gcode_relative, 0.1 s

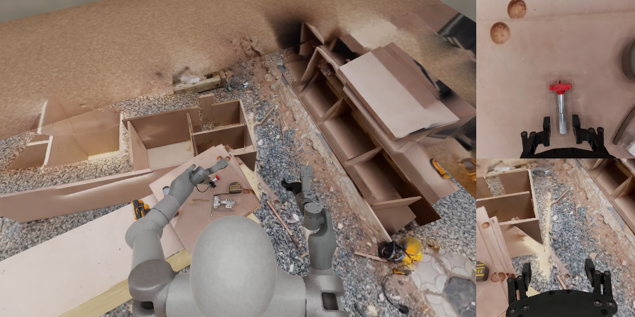R 472 -232 271, 82 9 -56, 12 -99 2, 70. L 556 170 36, 35 -14 -93, -72 -67 -17, 30. Camera -3 8 1272, 50 1 -87, 5 -100 1

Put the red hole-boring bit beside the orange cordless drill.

T2 G91 G1 X0.5 Y0.6 Z-1.9 A0.0 B0.0 C0.0 S27.8
